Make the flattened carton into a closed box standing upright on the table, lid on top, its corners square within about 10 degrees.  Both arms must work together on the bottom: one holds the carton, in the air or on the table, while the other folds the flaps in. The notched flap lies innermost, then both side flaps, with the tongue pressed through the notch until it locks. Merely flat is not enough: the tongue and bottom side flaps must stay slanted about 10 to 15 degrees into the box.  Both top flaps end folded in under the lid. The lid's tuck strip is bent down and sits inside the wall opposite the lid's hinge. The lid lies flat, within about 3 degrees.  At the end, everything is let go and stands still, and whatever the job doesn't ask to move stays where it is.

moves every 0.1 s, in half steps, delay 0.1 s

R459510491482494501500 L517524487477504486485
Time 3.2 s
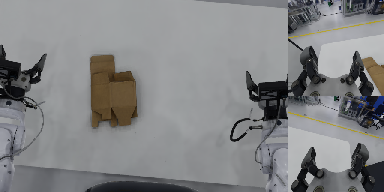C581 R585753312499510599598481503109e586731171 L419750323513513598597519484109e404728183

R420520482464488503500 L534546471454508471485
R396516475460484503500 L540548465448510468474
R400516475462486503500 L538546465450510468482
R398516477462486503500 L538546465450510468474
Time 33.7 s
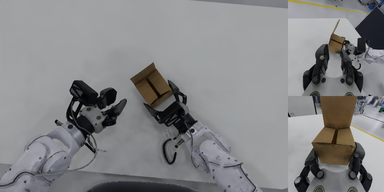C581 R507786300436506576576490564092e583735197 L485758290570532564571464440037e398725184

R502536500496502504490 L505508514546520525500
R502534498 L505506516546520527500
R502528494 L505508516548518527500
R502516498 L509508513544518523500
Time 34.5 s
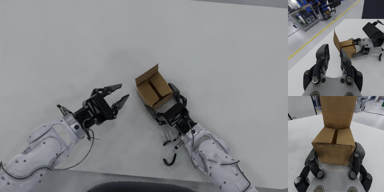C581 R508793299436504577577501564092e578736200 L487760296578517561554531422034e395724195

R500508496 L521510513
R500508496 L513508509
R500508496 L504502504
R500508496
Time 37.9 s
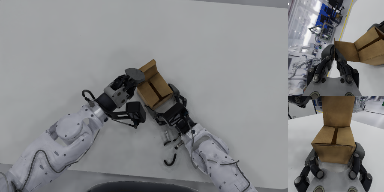C581 R508794299436505577577501564091e578736200 L499765310572509569523590464003e405729211

L494510504521500517500
L496506502504500504500e506504496
Le505504492
hold
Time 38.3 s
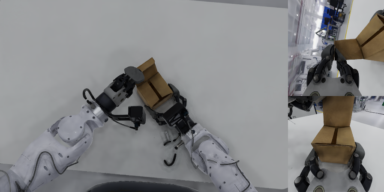C581 R508794299436505577577502564091e578736200 L498766311571507570514596476003e405729212

hold
hold
L494502494500500500512
L489502493500500500512
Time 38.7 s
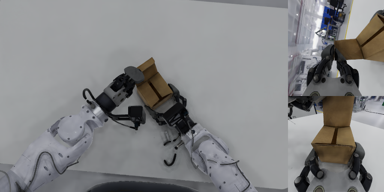C581 R508794299436505577577502564091e578736200 L498766310571507570515596476004e405729211

L468500478500500500508
L449500466
L441514494477494488487
L444522530456488475487
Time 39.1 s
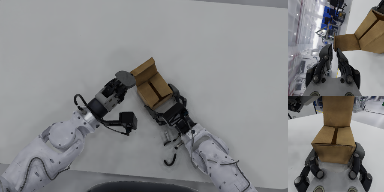C581 R508794299436505577577502564091e578736200 L492766307571507570515596476014e401728208

L469528542448484472495
L495540536442484472500
L532530530440484474500
L548518531438484478500
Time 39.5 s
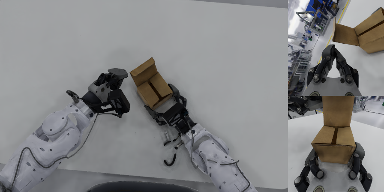C581 R508794299436505577577502564091e578736200 L487774313565524572538571441000e403729208

L556486500438486478500
L550462474440488480500
L553462454443492482500
L555474450443494486500
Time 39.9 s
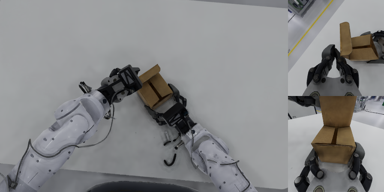C581 R508794299436505577577502564091e578736200 L497773312563547562553532422000e411732209

L551492454453496481500
L547500463464498476500
L534520468479500487500
L528526472494500496500
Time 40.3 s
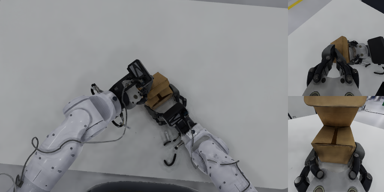C581 R508794299436505577577502564091e578736200 L507772303569555548557500418000e418735208

L522526476
L517522479
L505512490
L502506494
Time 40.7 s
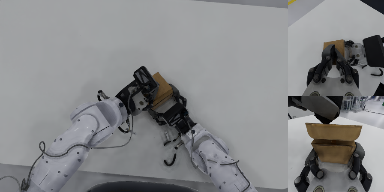C581 R508794299436505577577502564091e578736200 L511776299569555547557498418000e420736206

hold
hold
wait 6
L502506498
L504512498502498502500
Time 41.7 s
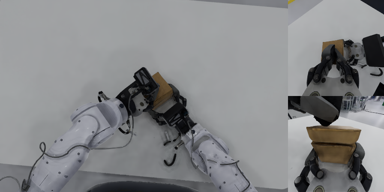C581 R508794299436505577577502564091e578736200 L511776299569555547557498418000e420736206

L504512496
L506508494
L502504498
hold
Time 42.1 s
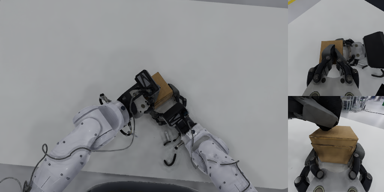C581 R508794299436505577577502564091e578736200 L511778298568555548558499418000e420736205

hold
hold
L504504498
L506508496
L506510494
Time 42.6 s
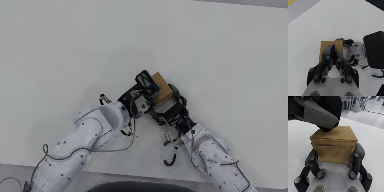C581 R508794299436505577577502564091e578736200 L512779298568555548558499418000e421736205

L502510496
L502510496
L502512496
L502510496
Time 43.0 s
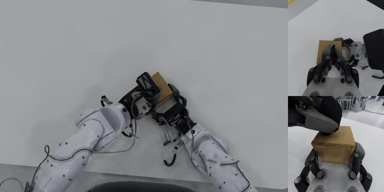C581 R508794299436505577577502564091e578736200 L513780297569555548558499418000e421736204

L500508496
L494490494
L489470493
L492474497
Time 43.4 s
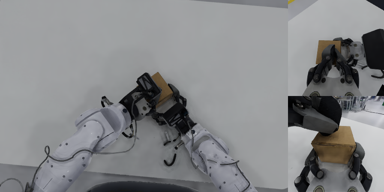C581 R508794299436505577577502564091e578736200 L513780297569555548558499418000e421736204

L496486502
hold
hold
hold
R500500500500500500518 L485478491
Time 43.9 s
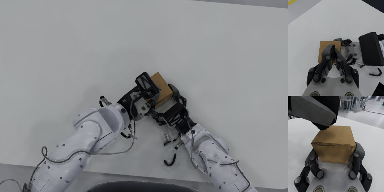C581 R508794299436505577577502564091e578736200 L512777296569555548558499418000e419736203

R500500500500500500518 L475456482
R509498491500500500515 L466452476502498500515
R517492485 L460460473502498498515
R537488463 L458466471500500500527
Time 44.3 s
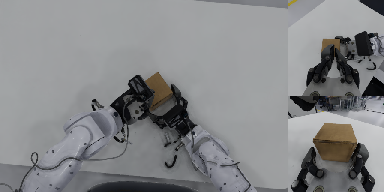C581 R509795297436506576577502564107e579736198 L506770292568555548558499419008e414734199

R552482444 L456464471500500500518
R558462440 L458462471502500500525
R554444442 L458466469502500500517
R539446461 L470474478500500500525
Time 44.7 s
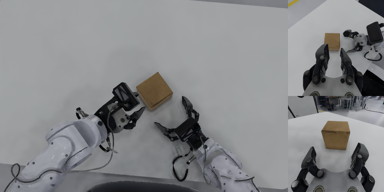C581 R518791286436506577577502564107e589733189 L497763286568555548558499419040e407731193

R526460474 L481484485500500500517
R513472489 L492492495500500500510
R508482497 L496498498
R504488502
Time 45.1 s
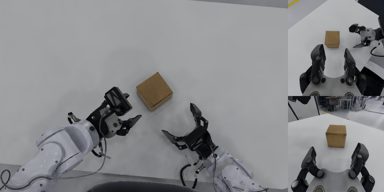C581 R522785281436507576577502564107e596728182 L494761284568555548558499419060e403729190

R504490506
R502492506
R502492506
R502492506
R502492506
R502492506
R502494506
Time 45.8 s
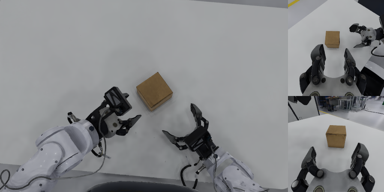C581 R522784281436506576577502564107e597728182 L494760284568555548558499419060e403729190

R502496504
R502496502
R502496502
R500496502
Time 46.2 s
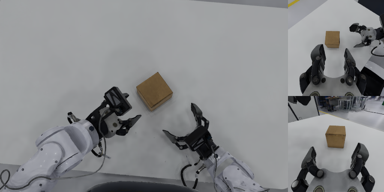C581 R522784281436506577577502564107e597728182 L493760284568555548558499419060e403729190

hold
hold
hold
hold
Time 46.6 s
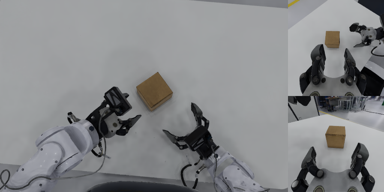C581 R522783281436506577577502564107e597728182 L493760284568555548558499419060e403729190

hold
hold
hold
hold
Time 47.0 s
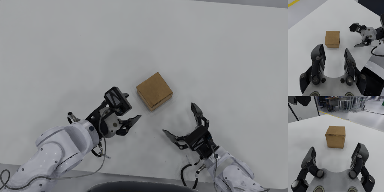C581 R522783281436506577577502564107e597728182 L493760284568555548558499419060e403729190

done
